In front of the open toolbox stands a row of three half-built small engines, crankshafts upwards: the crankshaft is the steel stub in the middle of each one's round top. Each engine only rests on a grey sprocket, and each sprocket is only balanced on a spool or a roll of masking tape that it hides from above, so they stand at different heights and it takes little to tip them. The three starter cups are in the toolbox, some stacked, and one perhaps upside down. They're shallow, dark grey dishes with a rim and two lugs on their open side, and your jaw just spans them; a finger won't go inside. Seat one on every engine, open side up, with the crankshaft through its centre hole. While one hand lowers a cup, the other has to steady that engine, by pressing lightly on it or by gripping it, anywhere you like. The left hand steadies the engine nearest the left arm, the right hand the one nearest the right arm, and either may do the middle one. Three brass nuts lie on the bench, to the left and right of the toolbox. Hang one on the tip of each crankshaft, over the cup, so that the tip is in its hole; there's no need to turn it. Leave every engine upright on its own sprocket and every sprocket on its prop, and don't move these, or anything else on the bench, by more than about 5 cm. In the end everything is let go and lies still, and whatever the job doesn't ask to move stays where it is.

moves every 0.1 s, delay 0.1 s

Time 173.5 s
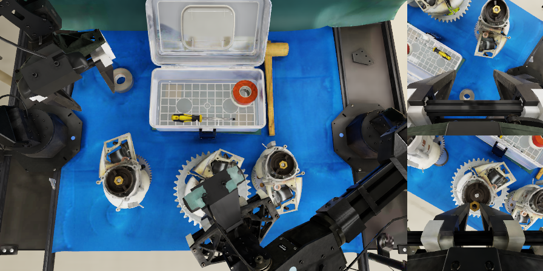C578 R510638242478592534586501551017 L452624291521591464414500450062

R502496501
R503495500
R502495501
R503496499
R502496501
R501495500
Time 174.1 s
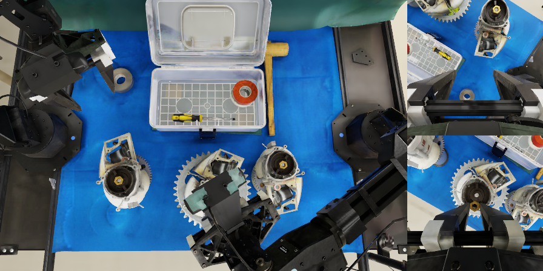C578 R510639242478591535586501551017 L452624291521591464414500450062

R501494501
R501495502
R501496501
R501495501
R501495501
R499497505
R497498510
R498498508
R497497510501501502490
R497496511
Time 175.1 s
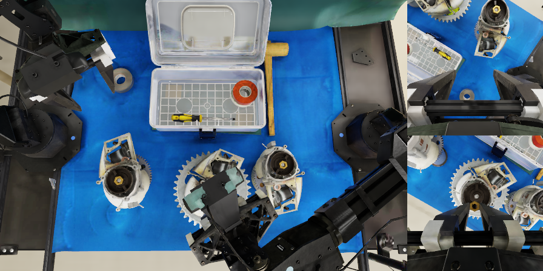C578 R510641243479591535586500551017 L452624291521591464414500450062

R497497512
R497497511501501501490
R498496509
R498497509502500502490
R498497508
